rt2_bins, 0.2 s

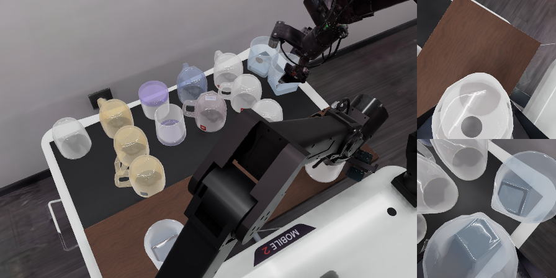R 413 -288 83, 33 29 -90, 64 -77 -1, 84. L 144 -194 101, 24 -38 -89, -86 -51 -1, 76. Camera -78 235 785, 48 -28 -83, -50 -87 0

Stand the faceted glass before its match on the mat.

0 129 128 121 128 127 128 130 130 132 143 130 128 129 156
